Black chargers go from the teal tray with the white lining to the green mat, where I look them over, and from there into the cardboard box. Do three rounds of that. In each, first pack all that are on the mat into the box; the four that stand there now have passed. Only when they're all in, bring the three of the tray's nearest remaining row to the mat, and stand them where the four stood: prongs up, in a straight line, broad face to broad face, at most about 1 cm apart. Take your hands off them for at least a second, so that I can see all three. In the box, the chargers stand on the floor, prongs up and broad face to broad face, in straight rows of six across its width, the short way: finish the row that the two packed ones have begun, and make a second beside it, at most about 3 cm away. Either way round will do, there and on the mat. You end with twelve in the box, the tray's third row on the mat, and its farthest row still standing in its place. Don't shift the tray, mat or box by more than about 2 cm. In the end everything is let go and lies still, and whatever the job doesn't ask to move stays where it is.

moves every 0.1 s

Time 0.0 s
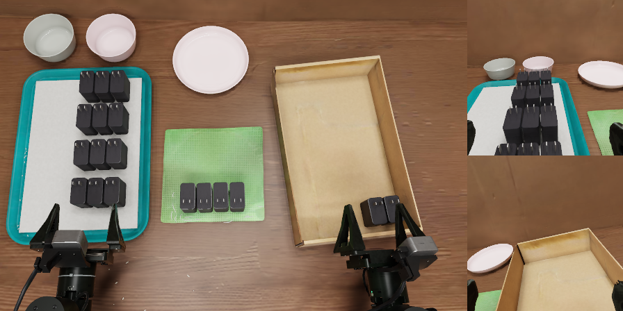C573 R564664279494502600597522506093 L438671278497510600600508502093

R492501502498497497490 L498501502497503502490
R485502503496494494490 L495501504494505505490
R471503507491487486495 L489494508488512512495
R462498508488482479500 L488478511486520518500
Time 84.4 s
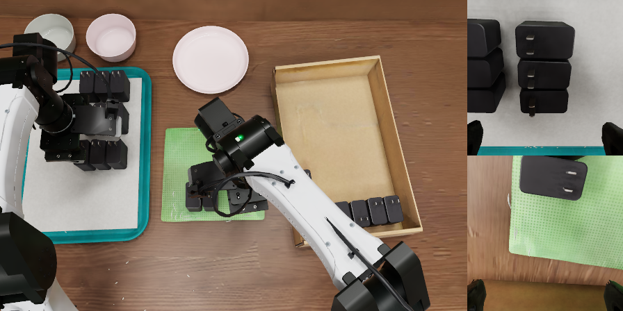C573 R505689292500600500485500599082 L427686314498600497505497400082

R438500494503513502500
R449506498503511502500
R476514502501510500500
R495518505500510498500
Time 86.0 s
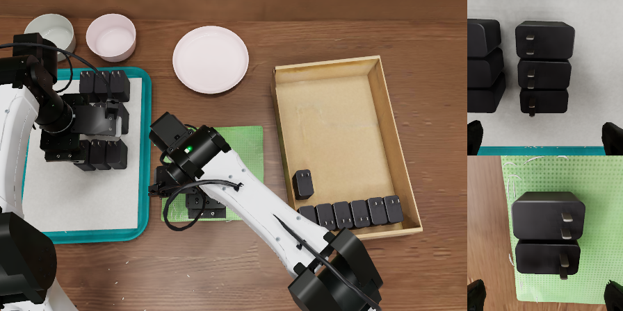C573 R491695290500600499498501600082 L427686314498600497505497400082

hold
R501507500
R501515500
R501524499
R501529499
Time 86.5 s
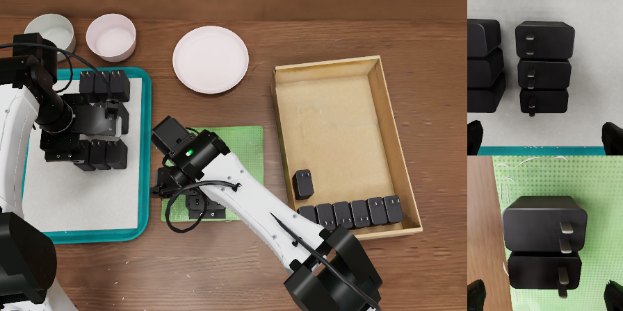C573 R491701291499600501498499600082 L427686314498600497505497400082

R502525498
R503517497
R501507499
hold
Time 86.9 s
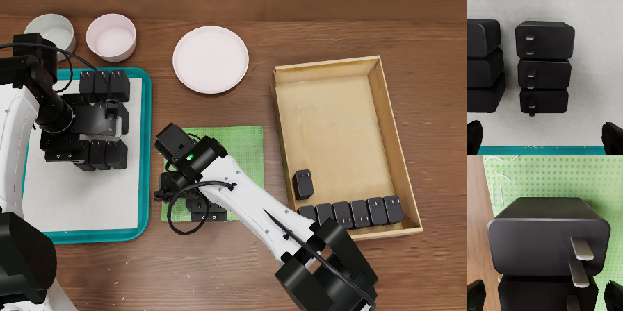C573 R492706290501600499498501600082 L427686314498600497505497400082

hold
hold
R497494501502499501460
R493488501503499502460
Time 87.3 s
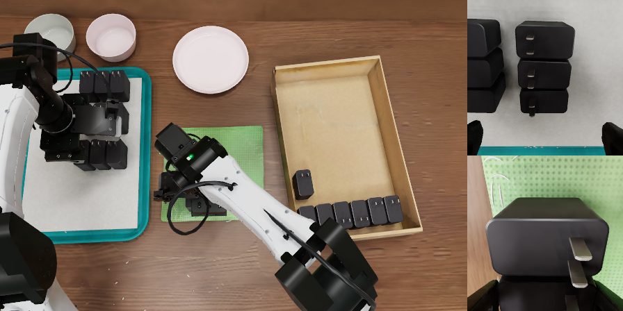C573 R492706290501600500498500600062 L427686314498600497505497400082

R494488501503499502479
R494489502503499502486
R495489502502499502486
R495488502502499502486
R498477505503500503490
R501465508504501504490
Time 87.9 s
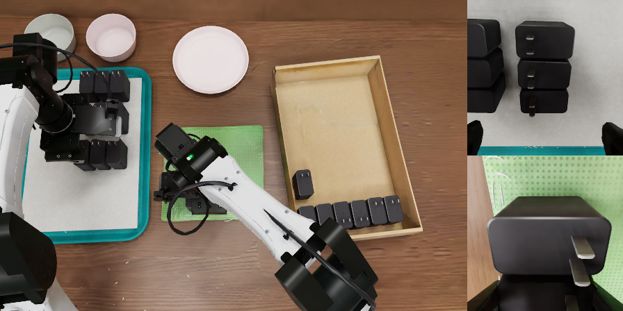C573 R492706290502600499499501600056 L427686314498600497505497400082

R508445509505500504490
R513426511506499506490
R527412515508497507490
R537409518510495509490
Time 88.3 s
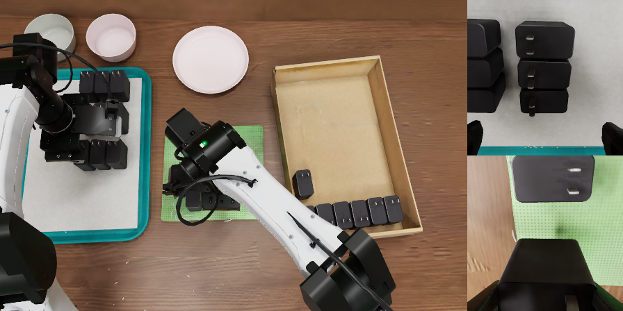C573 R501691291503600497501503600056 L427686314498600497505497400082

R555432517509493507490
R567456515507491505490
R577477510504489501490
R580489508502488499490
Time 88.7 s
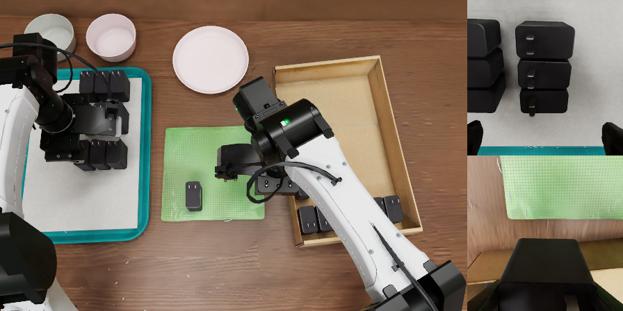C573 R524679296501600501500499600056 L427686314498600497505497400082

R574493508502487500490
R569492509503487501490
R554497507504488501490
R540503505504489501490
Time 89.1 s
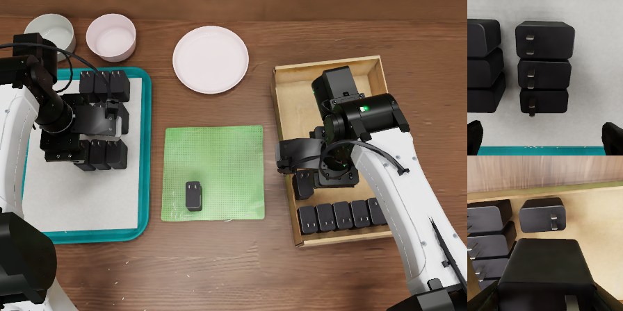C573 R547682299501600501496499600056 L427686314498600497505497400082

R521511500501490501490
R510516497498492500490
R503510497499494500490
R500506498499495501490
